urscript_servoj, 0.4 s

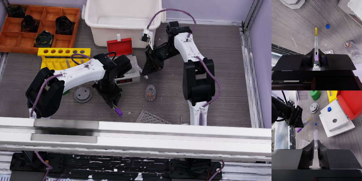R joints 11 125 105 -70 -59 -55, 368 -93 131, -17 85 -51, 87 -12 -48, 10. L joints -46 113 88 -66 -5 -85, 240 30 73, 5 7 -100, 64 -77 -2, 13. Camera -391 -88 1284, 50 2 -87, 5 -100 0
servoj([0.1968, 2.1788, 1.8352, -1.2232, -1.0317, -0.9654]) # right
rq_move(225) # right
servoj([-0.8015, 1.9800, 1.5351, -1.1461, -0.0815, -1.4876]) # left
rq_move(218) # left

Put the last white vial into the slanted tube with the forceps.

servoj([0.1980, 2.1885, 1.8510, -1.2323, -1.0271, -0.9678]) # right
rq_move(255) # right
servoj([-0.9699, 2.0581, 1.5229, -1.1602, -0.4736, -1.7977]) # left
rq_move(254) # left
